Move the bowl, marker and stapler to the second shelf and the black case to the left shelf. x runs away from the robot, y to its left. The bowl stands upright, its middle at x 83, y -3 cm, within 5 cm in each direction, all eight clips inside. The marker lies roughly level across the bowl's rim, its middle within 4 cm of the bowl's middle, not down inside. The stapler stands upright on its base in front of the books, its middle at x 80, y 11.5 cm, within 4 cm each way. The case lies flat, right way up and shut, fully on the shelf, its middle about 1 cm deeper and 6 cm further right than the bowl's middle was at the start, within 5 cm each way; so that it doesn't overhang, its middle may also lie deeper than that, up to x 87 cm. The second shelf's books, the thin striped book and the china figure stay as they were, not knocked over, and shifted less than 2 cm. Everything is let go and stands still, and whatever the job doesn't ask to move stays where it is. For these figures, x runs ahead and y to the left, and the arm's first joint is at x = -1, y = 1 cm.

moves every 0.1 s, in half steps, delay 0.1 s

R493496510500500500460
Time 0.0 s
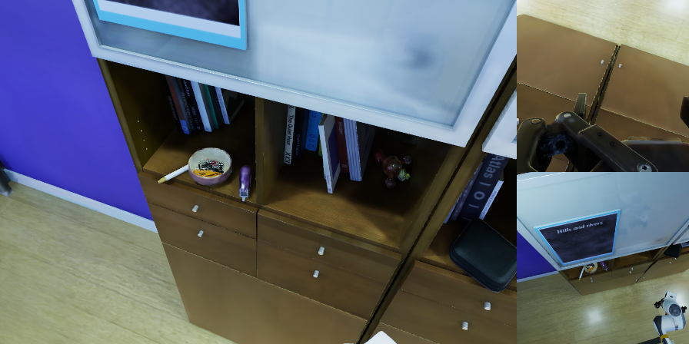C547 R540696294523596514403521515088e467605184

R485492518503500500460
R463482545506498501460
R443472572511498502460
R417456605516498501465
R403446630518498502474
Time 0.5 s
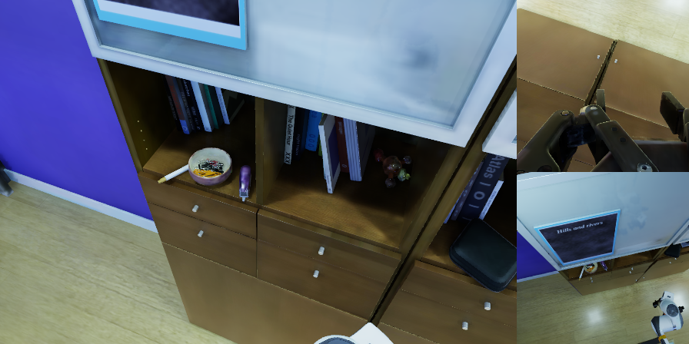C547 R533693301523596517403520514047e467605185

R395444645520498503484
R395444653521496505494
R395448657521496505500
R397450659521498505500
R399454662521498505500
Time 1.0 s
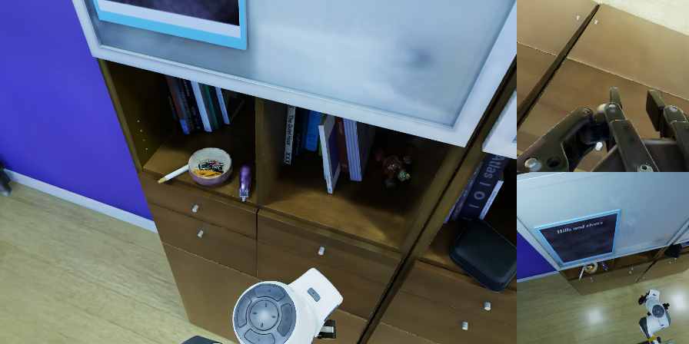C547 R512683326521593530402518512030e468604192

R397454663521498505500
R398456668520496508500
R397458670520496508500
R399460672521496505500
R400462674521498505500
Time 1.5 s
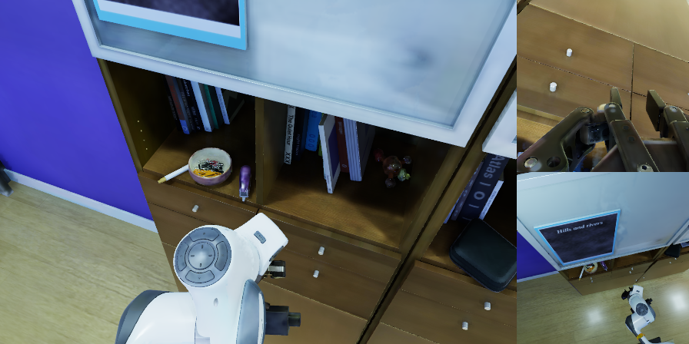C547 R491675353517589543402514511030e470604207

R402464677520498503500
R402464680520498503500
R403466681522496504500
R403468686522496504500
R407472681522496504500
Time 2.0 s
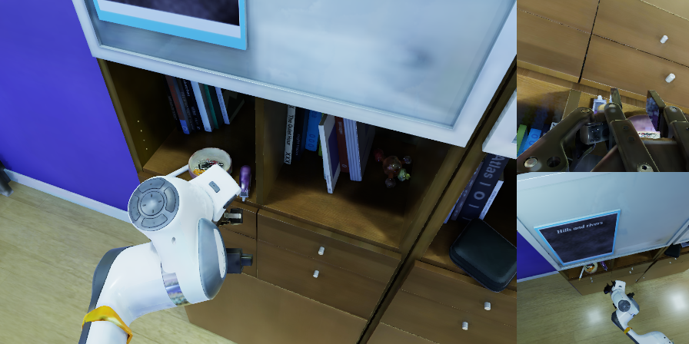C547 R471669381514583554401511509030e471609227

R409472679522498504500
R418476665520498503500
R428478654520498503500
R443480631516498501500
R456482612513500501500
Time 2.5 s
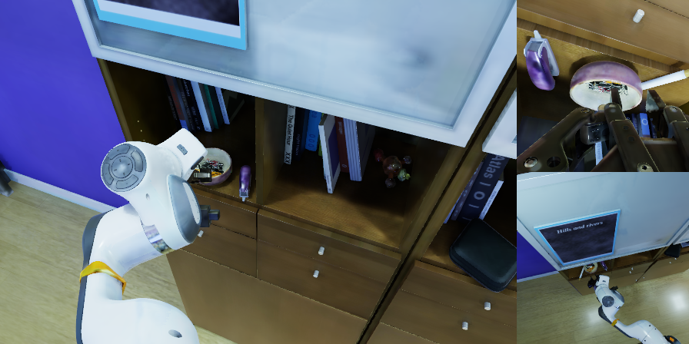C547 R455666406510577563400508506030e471618247

R471484584510502500500
R483486563507502500500
R494488541
R501488526
R506490515
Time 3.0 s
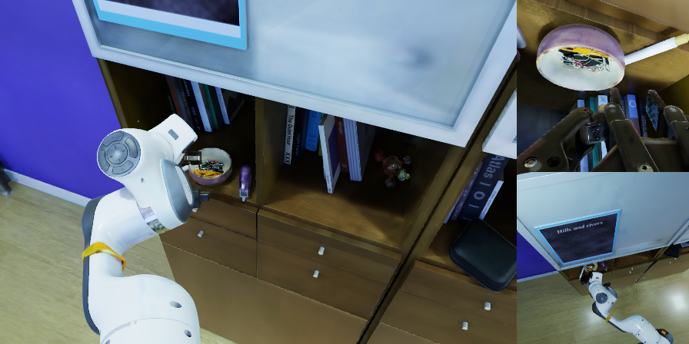C547 R450665416507574567400505505030e469626256

R505492511
R506494508
R506496508
R505498507
R503498505
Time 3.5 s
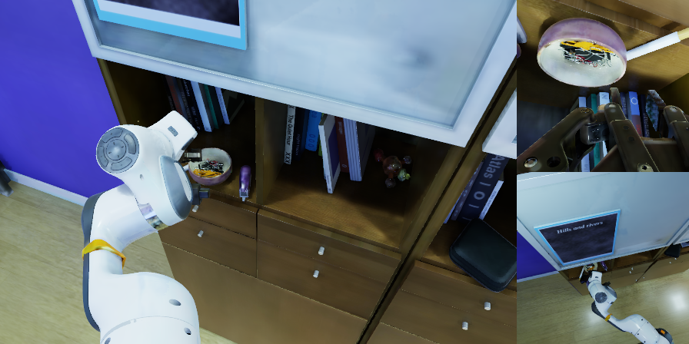C547 R451664417509574567400507506030e469627257

R502500503
hold
hold
hold
hold
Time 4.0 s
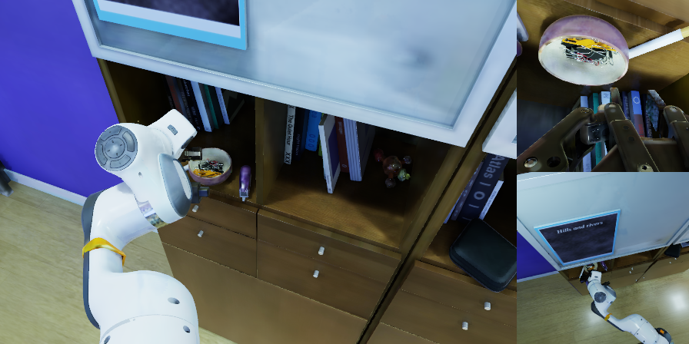C547 R451664417510574567400507507030e469628258

hold
R501508504
R501516512
R502534528
R504548544
R505558548
R502560548
R500556542
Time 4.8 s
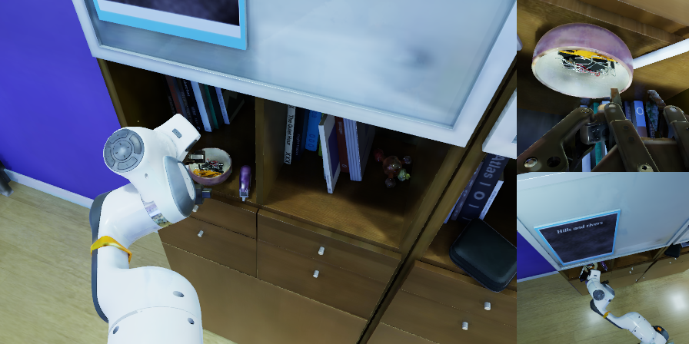C547 R452673422510575565401508507030e468633262

R498548536
R497532527
R496522522506498501500
R497508517506498501500
R498498514507498503500
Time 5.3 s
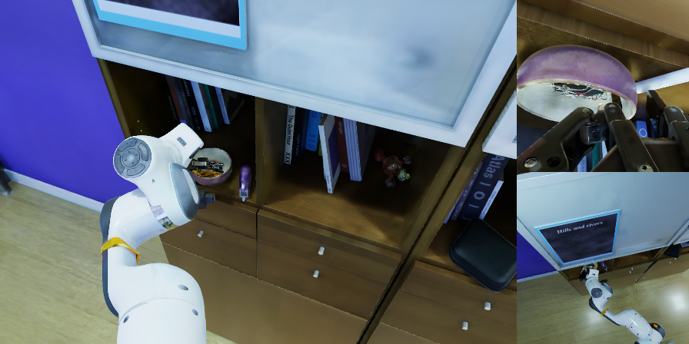C547 R452681425511576564401508507030e468638266

R498494511507500503500
R498492511507500503500
R498494511506498501500
R498496511506498501500
R499498508506498501470
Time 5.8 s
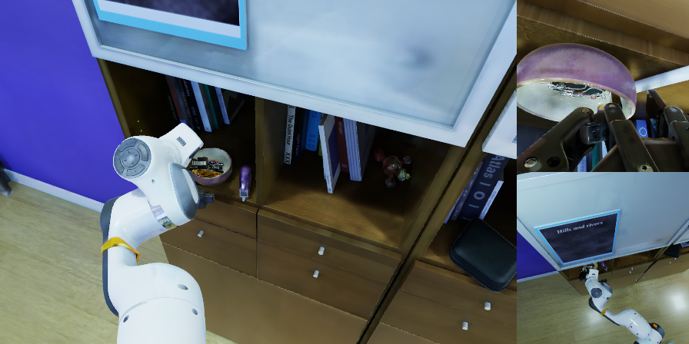C547 R452681426511575565401508508030e468638267

R499500506503498500470
R500500503501500502473
R500498500500500500483
R500498500500500500492
R502496499500500500492
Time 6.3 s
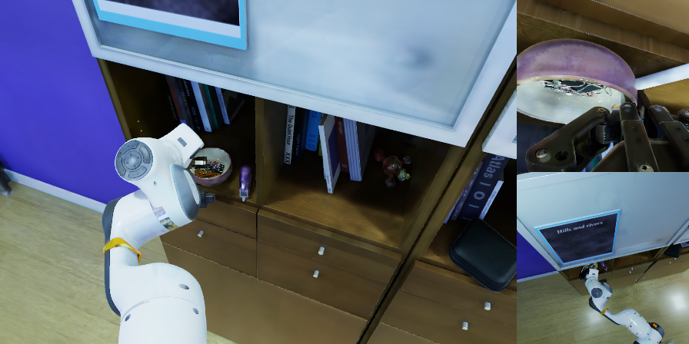C547 R452681427510574566401507507008e468639267

R499484496500500500492
R497474492
R495454486
R493438480
R494442475
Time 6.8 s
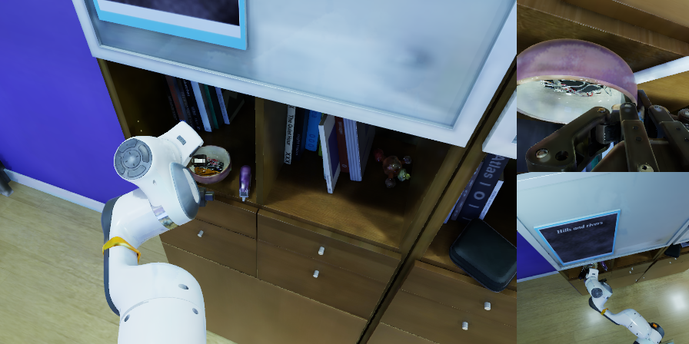C547 R451677427510573568400507507008e468638267

R495452472
R496470473493500500492
R498484477493500500492
R498494480493500500492
R498496480493500500492
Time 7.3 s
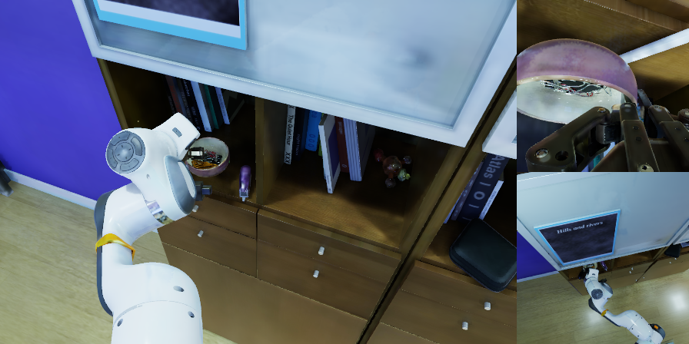C547 R451672426510572569401507508008e467636265

R498496480493500500492
R498496480493500500492
R497496482494498502492
R497496485
R498500490
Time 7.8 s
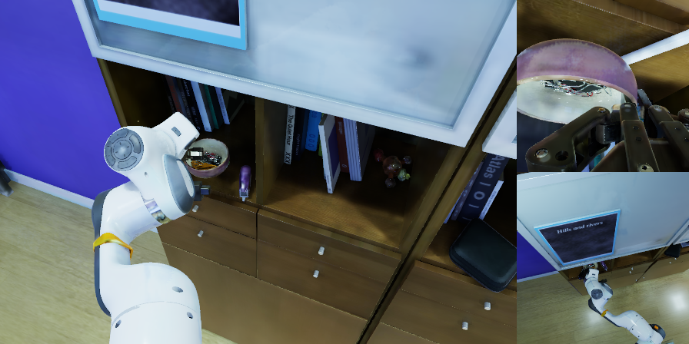C547 R450671425510573567401507508008e467636265

R501504492
R504506495
R503504498
hold
hold
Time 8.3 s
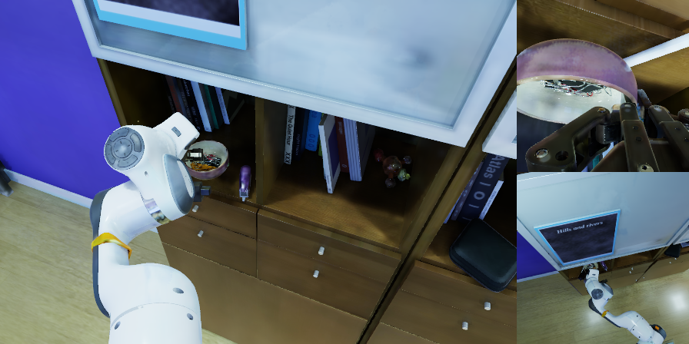C547 R451671423510575566400507507008e467635264

hold
hold
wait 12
R499500491
R495500482
R485496452500498500492
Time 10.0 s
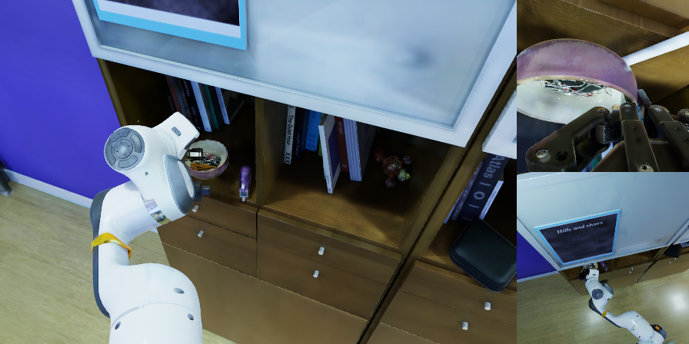C547 R450671423509574567400507506008e468633262

R479492425498498501492
R475486381498498504492
R474482345497498507492
R496482321496500505492
R522486309496504505492
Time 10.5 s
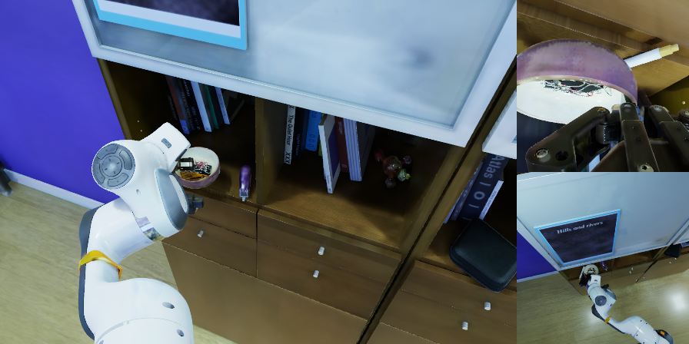C547 R444668409504573568400505501008e469622250

R571494320497510502492
R608500333497514502492
R643504362498518501492
R660504387499520498492
R670504407500520497492
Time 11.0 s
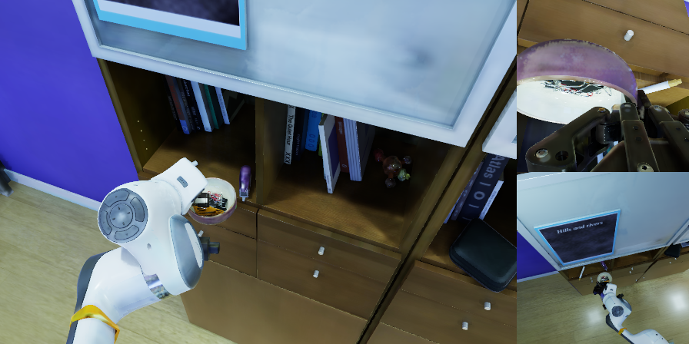C547 R463666384509574566401503510008e471608227

R666502420500520497492
R662500427499518498492
R658496433499518498492
R658494435500516497492
R657494438502516499492
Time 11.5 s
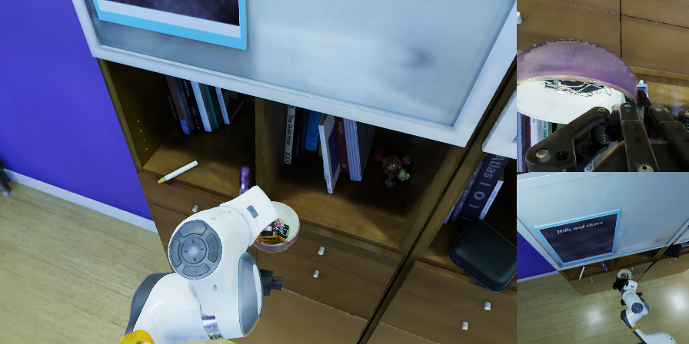C547 R497667371518575564403504523008e473605216

R658498457500516497492
R659500476500516497492
R647506521500514497492
R636512561500510497492
R609518606500506497492
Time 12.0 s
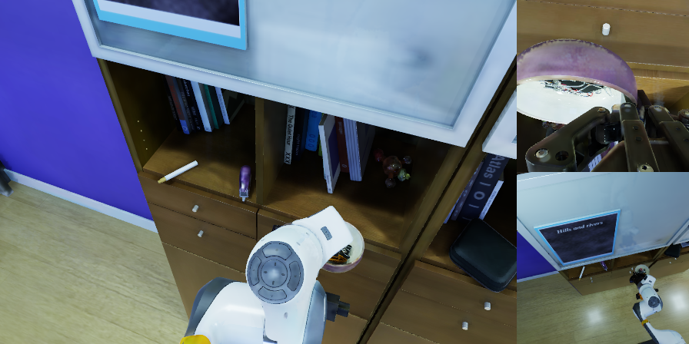C547 R528668364526575561406505535008e477606216

R591520636
R568520645
R556518642499498496492
R544518621
R536518599
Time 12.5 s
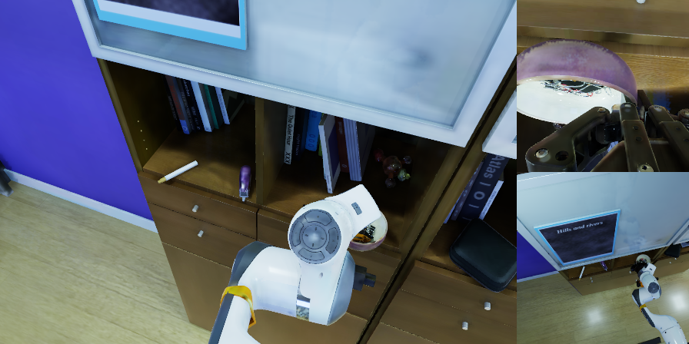C547 R540673382528574561407506536008e483611233

R526518575
R519520555
R513522540
R509524530
R507520524
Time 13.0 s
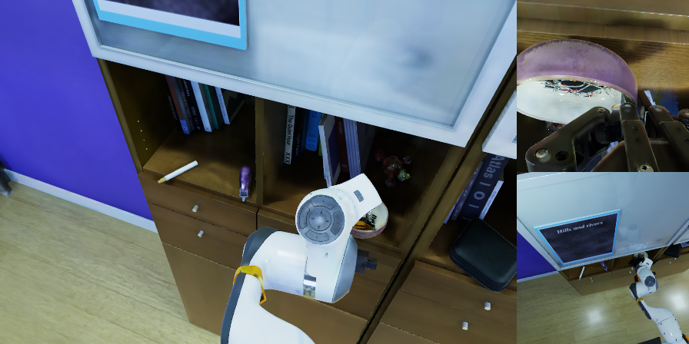C547 R543678389528574561407506536008e486616241

R506518523
R506508523
R506502523
R505500521
R505500521
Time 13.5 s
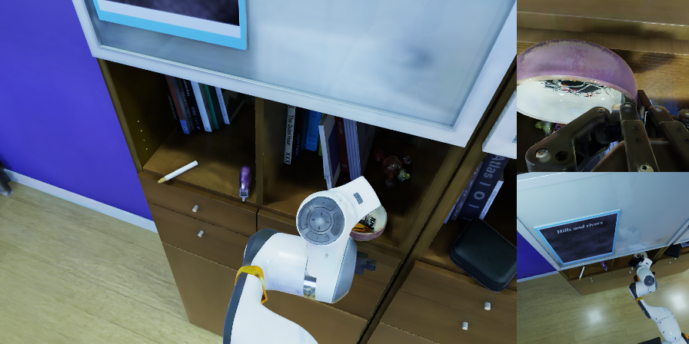C547 R543681390528575560407506536008e487617243

R505500521
R504500519
R503500515
R500500510
R498500504
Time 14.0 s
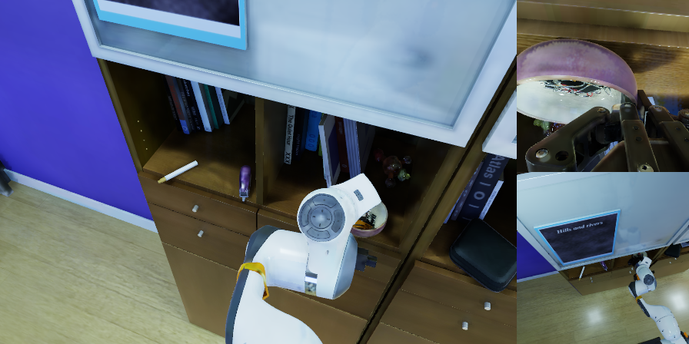C547 R544681392528574561407507535008e487618244

hold
R498500497
R499500496
R501500494
R501500494
R499500496
R498500494
R498500494
R498500494
R498500494
R498500494
R498500494
R499498496
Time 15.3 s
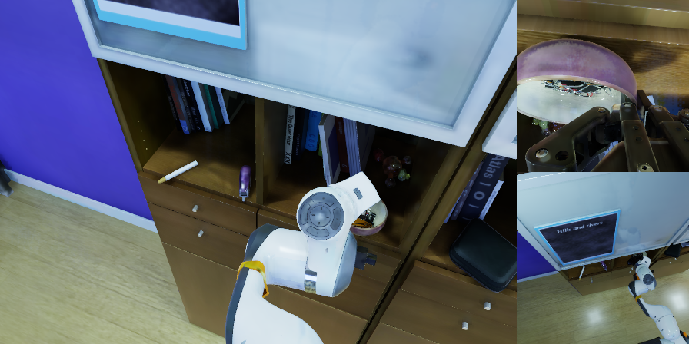C547 R544681393529574561407507535008e487619245

R498498497
hold
hold
hold
R499500498500502500520
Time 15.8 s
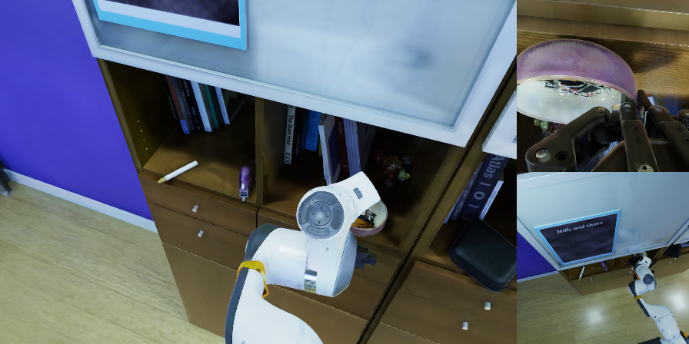C547 R544681392529574560407507535008e487618245

R499500498500502500520
R499500498501502502520
R499504498501502502511
R500508500
R500510500
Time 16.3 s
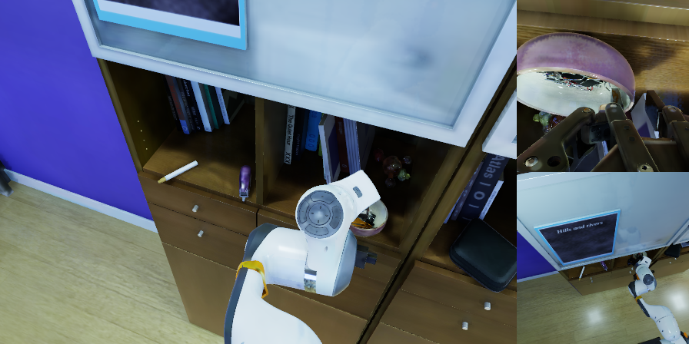C547 R544679392529574561407508535029e487618244

R500508500
R500506500
R501504502
hold
hold
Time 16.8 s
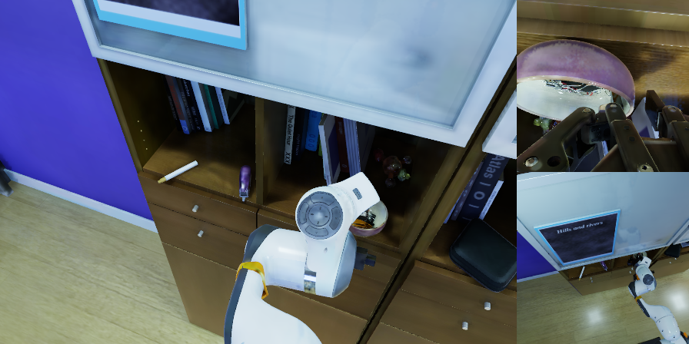C547 R544680392529574560407507536029e487618244

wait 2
R499488498
R497478495
R493448483
R486420470
R471420445
R453434420498500504500
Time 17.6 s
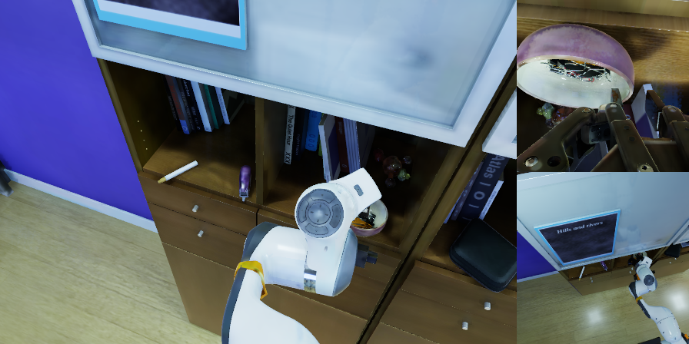C547 R543672391529573562407507536029e485615240

R417462397499496506500
R389484380499494508500
R352498399503488508510
R327498424507482507510
R314500469512478504508
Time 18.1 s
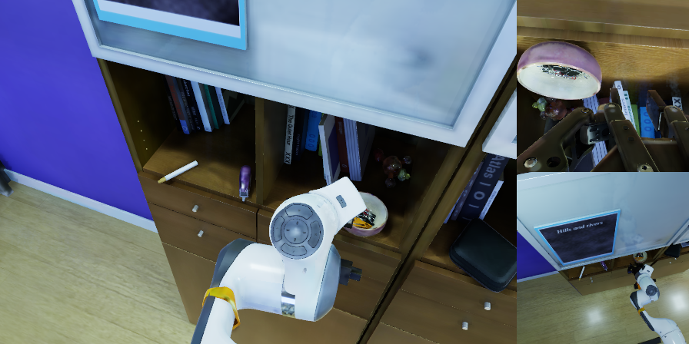C547 R524667377524573564405503532039e479608226

R314502504513476501500
R332504536517476500500
R348504558520478498500
R384506575527482496500
R413512588529486496500
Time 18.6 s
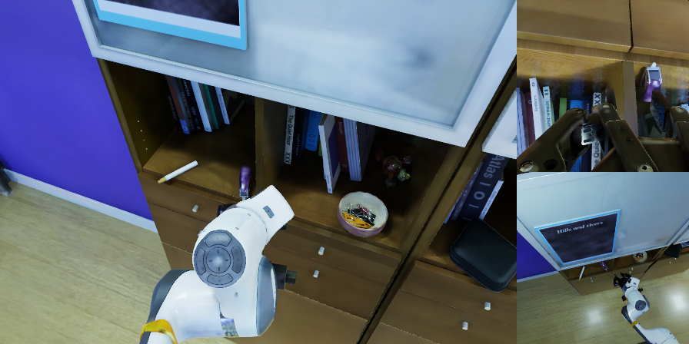C547 R491667382514565574402501517039e475607223

R449516587530490498500
R478514587530494498500
R497506576523498498500
R502498562518498497500
R499488547513498498500
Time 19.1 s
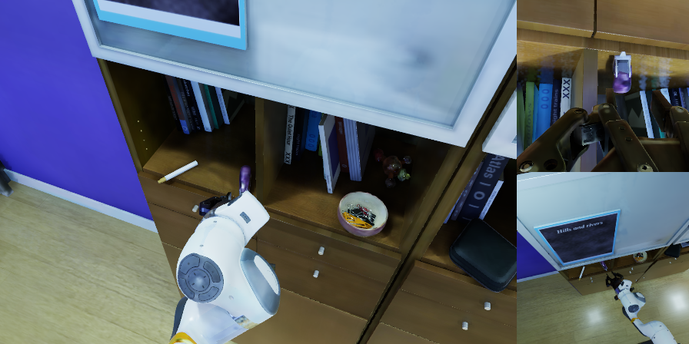C547 R485672392512554584401500514039e475610232

R497484537509498499500
R497484527506500498500
R499486523
R499488520
R501488519
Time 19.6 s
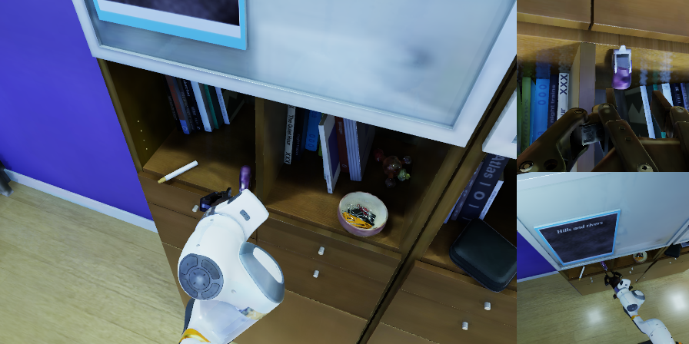C547 R485671395512551585401500514039e474612236

R502492516
R501496512
R500498507
hold
hold
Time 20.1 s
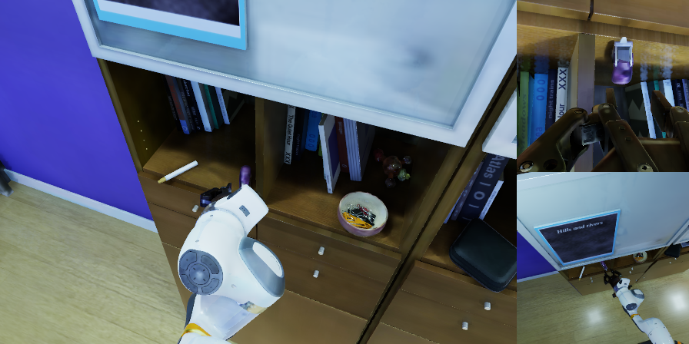C547 R485670397512550586401500514039e473613237

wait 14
R501506504
R502512513
R505526531
R509542550
R509552555
R508556556501502502500
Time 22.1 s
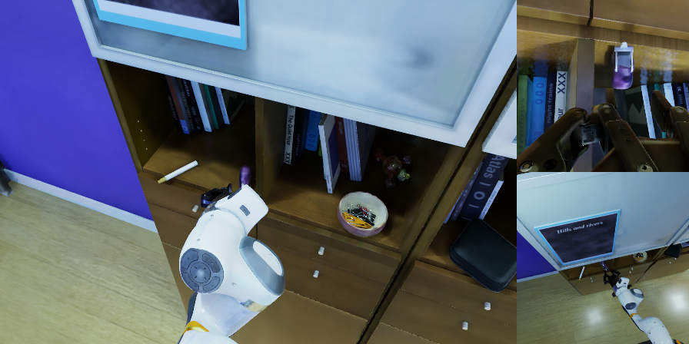C547 R486674399512551585401501514039e473614240

R506556547
R500552539
R498540531
R497530527
R499516523
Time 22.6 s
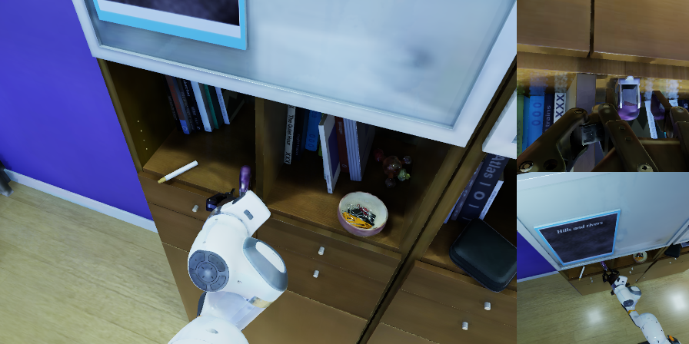C547 R486683403512551585401500514039e471618247

R501508522
R501502519
R500500517
R500500517
R500502517
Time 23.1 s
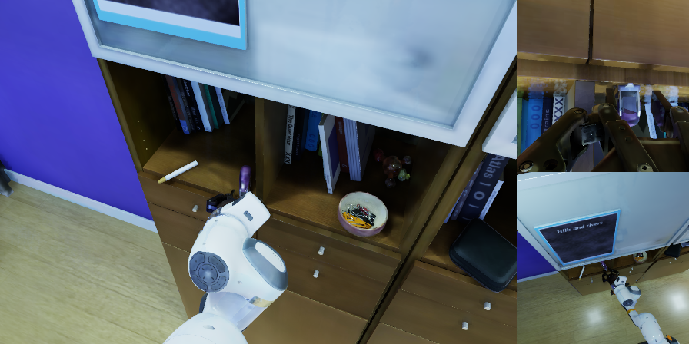C547 R486684404512551585401500514039e469620249

R499502516
R498504511
R500500507502500499462
R501498502502500499462
R502496499502500499464
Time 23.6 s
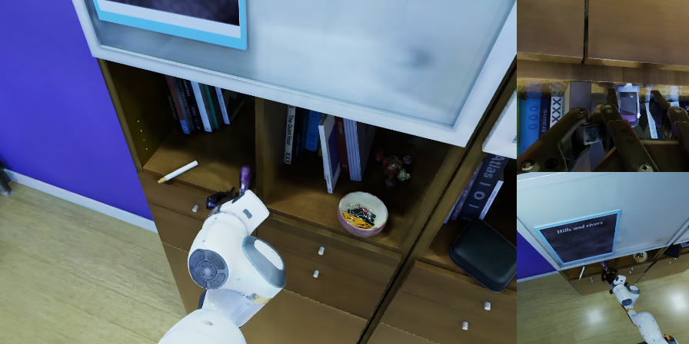C547 R486684406513550586401500515026e468621250

R500496497500500500475
R498488490500500500478
R494482485500500500478
R489468471500500500478
R486456459
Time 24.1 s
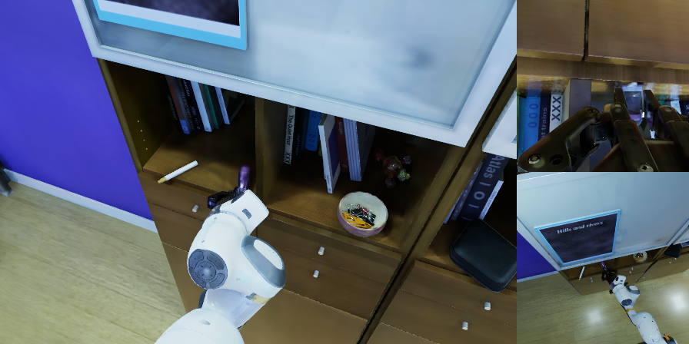C547 R486683406513549586401501514022e467621250

R485458454
R490468451
R496486456495502503490
R501498460494502502490
R503504466493502500490
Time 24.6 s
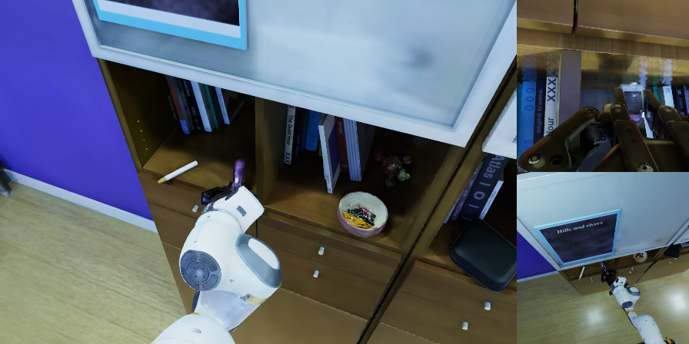C547 R483677404512547587401500514022e467618247

R502504469493502500490
R502502472493502500490
R502502472493502500490
R502500474
R501498480
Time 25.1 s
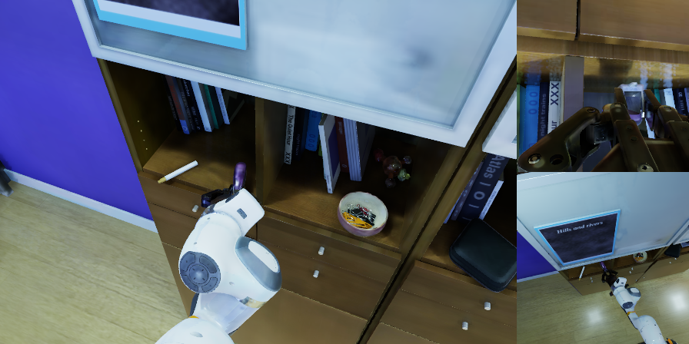C547 R484678401513549586401499515022e467617245

R502498489
R502500496
hold
R502504503
R501504504
